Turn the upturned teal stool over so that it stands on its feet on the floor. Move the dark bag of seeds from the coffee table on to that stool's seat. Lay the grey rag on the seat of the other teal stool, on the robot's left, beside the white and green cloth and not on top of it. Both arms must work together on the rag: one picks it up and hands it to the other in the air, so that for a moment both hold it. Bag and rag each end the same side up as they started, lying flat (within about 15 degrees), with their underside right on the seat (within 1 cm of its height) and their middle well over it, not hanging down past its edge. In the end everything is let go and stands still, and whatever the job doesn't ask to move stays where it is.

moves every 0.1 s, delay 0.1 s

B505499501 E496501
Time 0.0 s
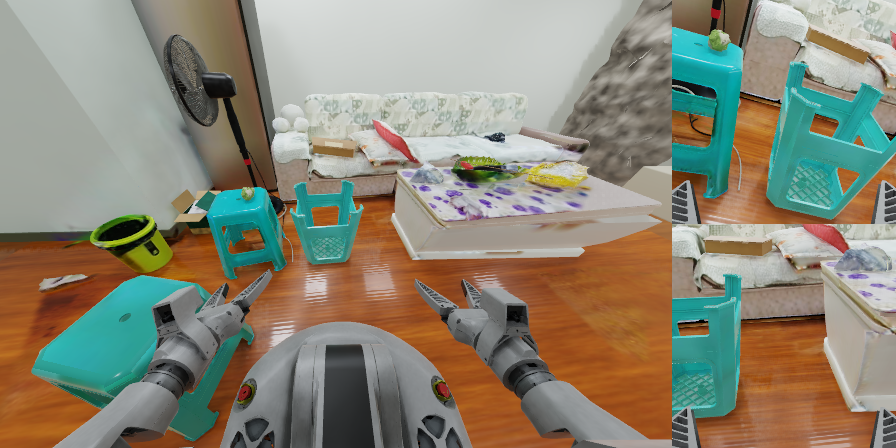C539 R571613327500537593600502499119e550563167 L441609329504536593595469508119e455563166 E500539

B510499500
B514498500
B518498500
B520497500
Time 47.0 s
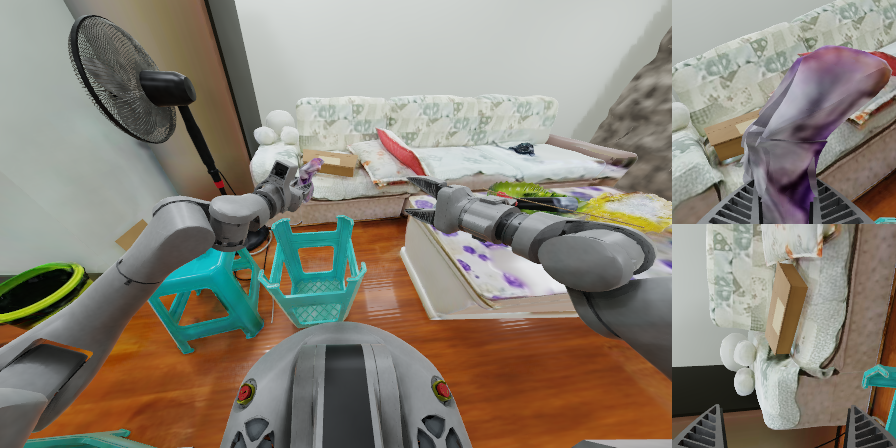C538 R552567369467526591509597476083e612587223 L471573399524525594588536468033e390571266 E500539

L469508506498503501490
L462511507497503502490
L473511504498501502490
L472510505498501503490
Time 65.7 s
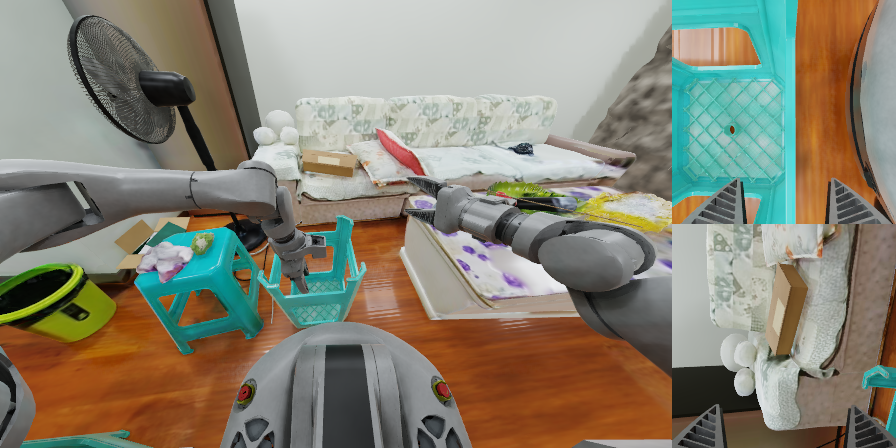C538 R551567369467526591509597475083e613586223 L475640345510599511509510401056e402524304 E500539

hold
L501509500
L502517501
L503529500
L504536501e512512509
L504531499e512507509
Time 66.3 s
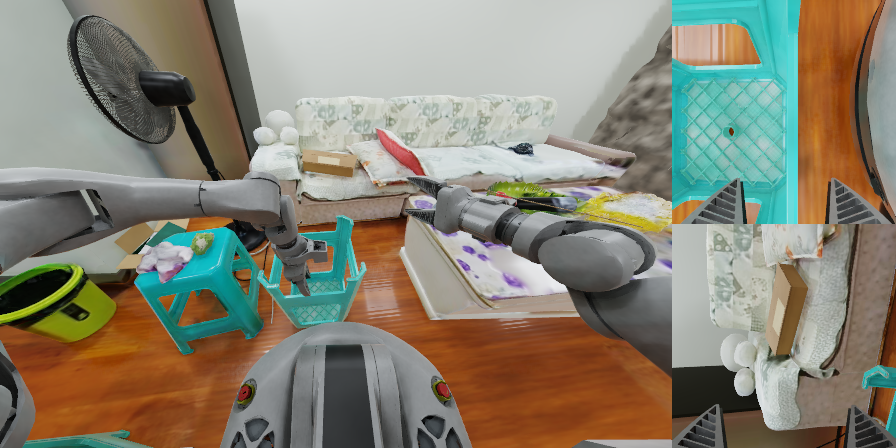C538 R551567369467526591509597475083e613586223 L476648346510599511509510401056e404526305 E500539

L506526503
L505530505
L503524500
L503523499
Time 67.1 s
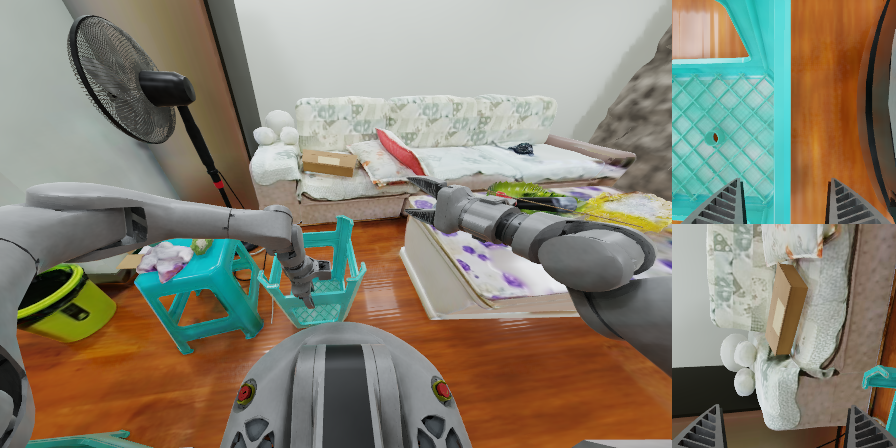C538 R551567369467526591509597475083e613586223 L478668348510599511509510401056e411534310 E500539

L502516501
L502514500
L501511500
L500509500
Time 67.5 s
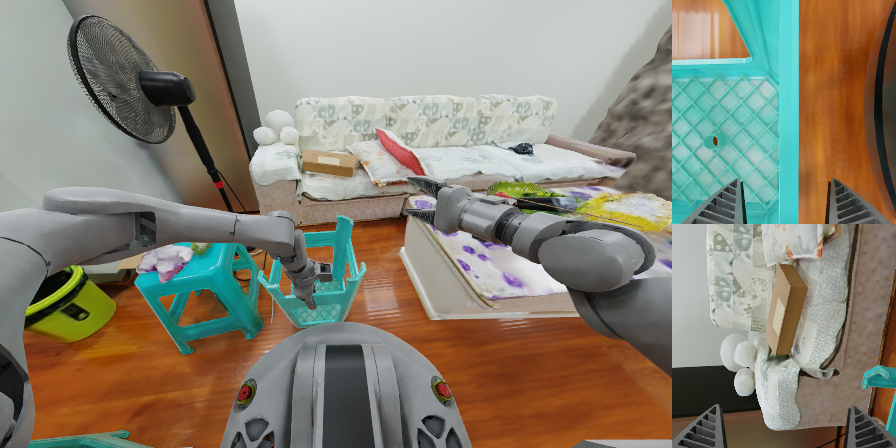C538 R551567369467526591509597475083e613586223 L479672348510599511509510401056e413536311 E500539

L500508500e507500504
L501508500e508499504
L503504503
L502505503
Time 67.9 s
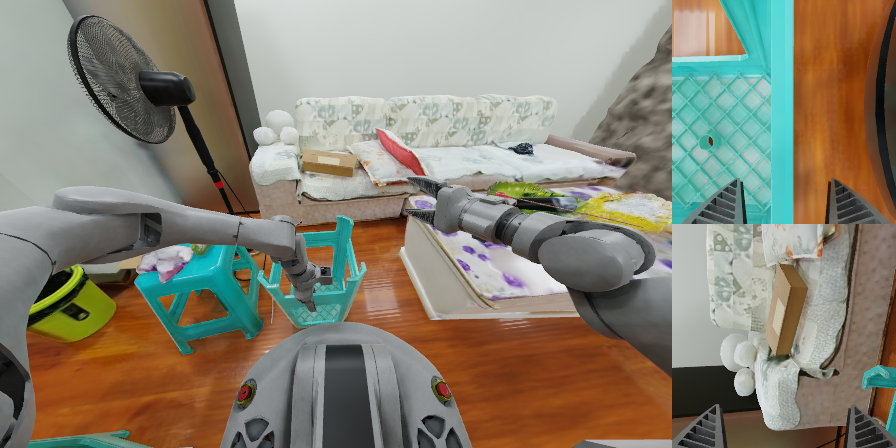C538 R551567369467526591509597475083e613586223 L479675348510599511509510401056e414536312 E500539

L500505500
L500503499500500501460
L500502499500500501460
L499502498499500501462
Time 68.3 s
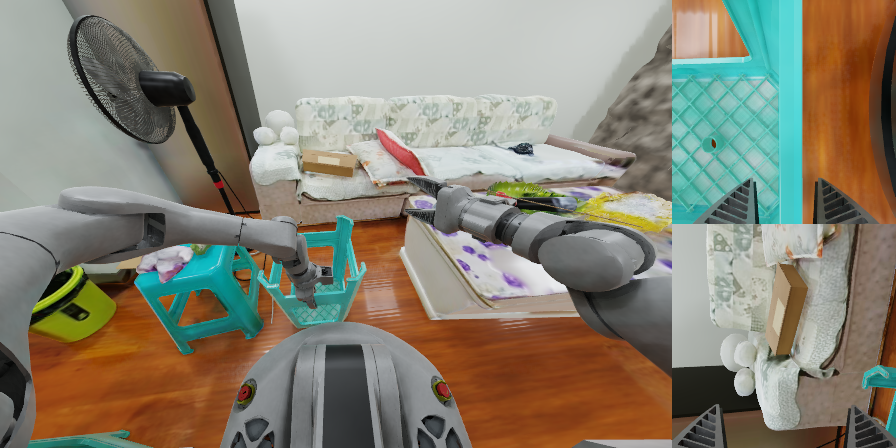C538 R551567369467526591509597475083e613586223 L480676349510599511509511401026e415537312 E500539

L498501499500500500487
L498501500500500500488
L498501500500500500488
hold
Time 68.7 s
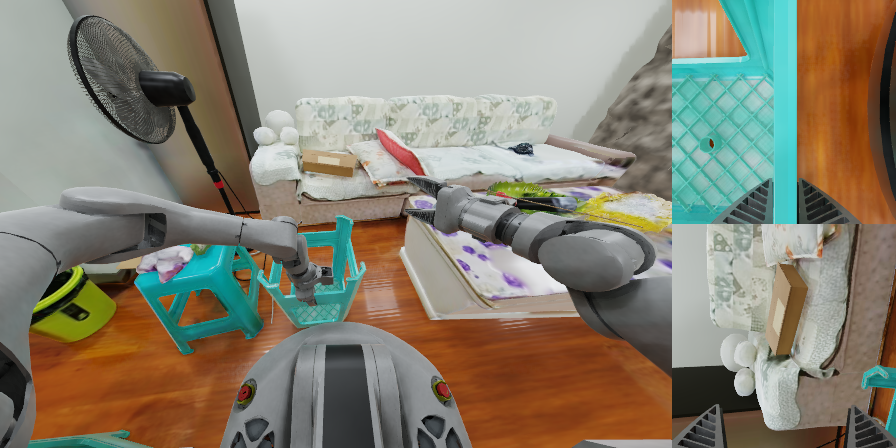C538 R551567369467526591509597475083e613586223 L479676349510599511509510401014e415537312 E500539

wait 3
L500497500
L500493500
L500486501
L500478503500499499490
L502472506500496498490
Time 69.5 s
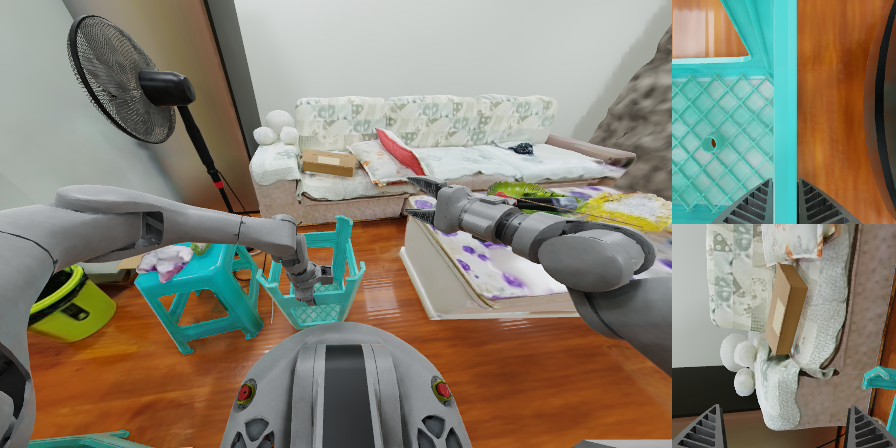C538 R551567369467526591509597475083e613586223 L479674348509599510509509401014e415535312 E500539

L503468508500493498490
L505468511500490499490
L506470513500487499490
L507475511499484499490e506492504
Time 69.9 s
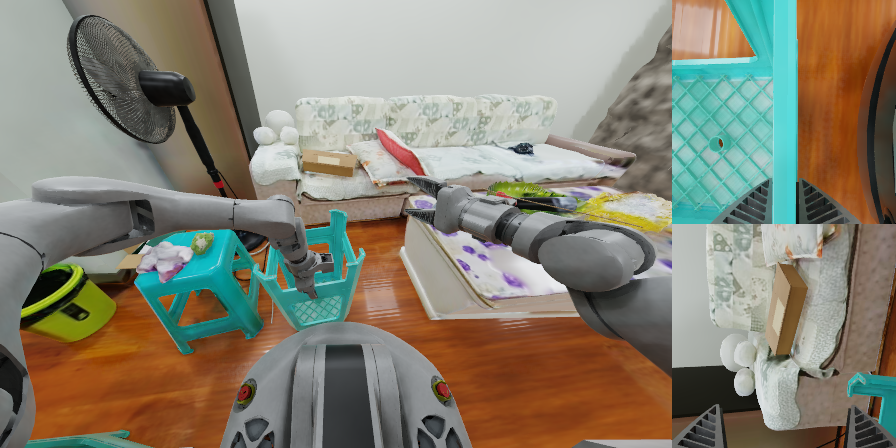C538 R551567369467526591509597475083e613586223 L481662349511599509521507402014e413531311 E500539

L507480507497482500490e510493505
L508477510497481500490
L509475517499480499490
L508480512497480499490
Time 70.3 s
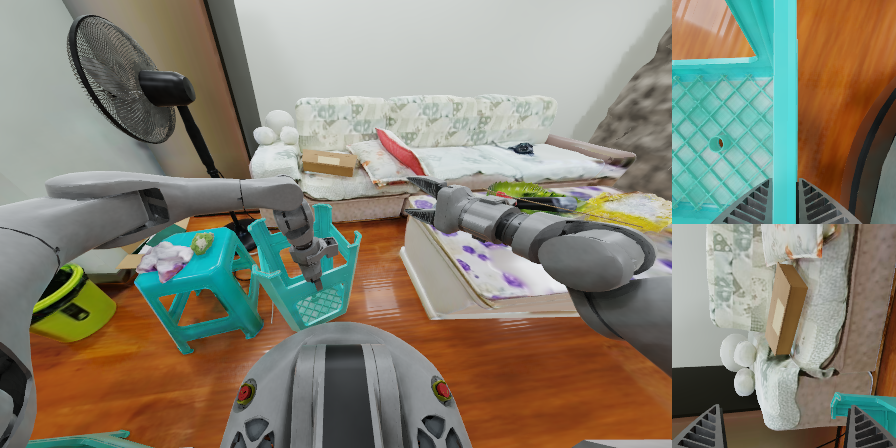C538 R551567369467526591509596475083e613586222 L485652353510599508549502413014e416529313 E500539

L509482506496481499490e515478507
L513480513497481498490e517471507
L517472528499481496490
R495499502501499500500 L521475537500481495490
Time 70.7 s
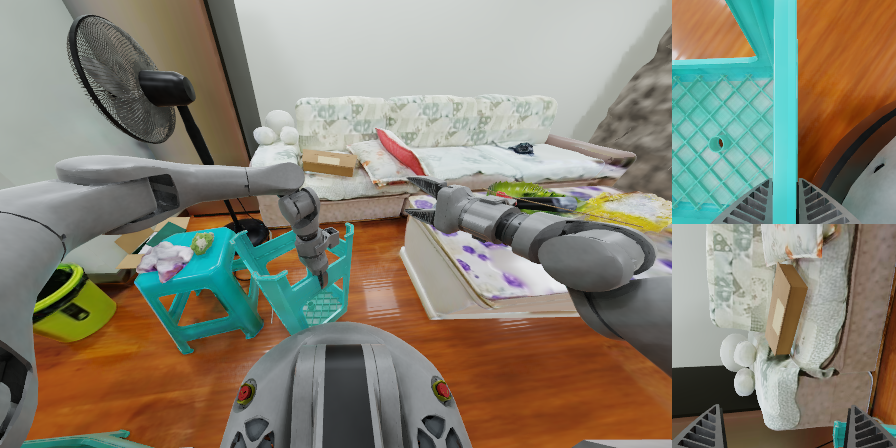C538 R551567369467526591509596475083e613586223 L488648352511599501568493427014e421525315 E500539

R490498505 L522483529497481494490
R482496510503497500500 L527486528496482492490
R476492514505495499500 L528487531497483492490e522493506
R483492511504496499500 L519491523498489495490e517492504
